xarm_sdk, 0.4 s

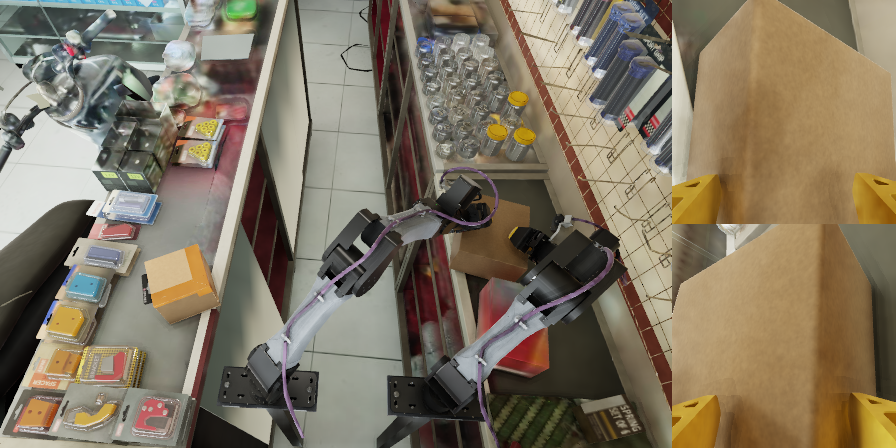R 388 -423 37, 77 35 -54, -9 -78 -63, 60. L 431 -294 55, 43 -62 -66, -14 -77 63, 62. Camera -178 43 926, 55 1 -83, 5 -100 2
right.set_servo_cartesian([388.4, -423.4, 37.2, -130.7, -34.4, -39.5])
right.set_gripper_position(545)
left.set_servo_cartesian([431.5, -293.8, 54.9, 136.4, -24.8, 11.3])
left.set_gripper_position(566)

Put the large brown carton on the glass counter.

right.set_servo_cartesian([391.4, -414.6, 42.3, -128.4, -34.4, -39.4])
right.set_gripper_position(548)
left.set_servo_cartesian([432.9, -291.8, 55.8, 136.3, -24.8, 11.7])
left.set_gripper_position(845)
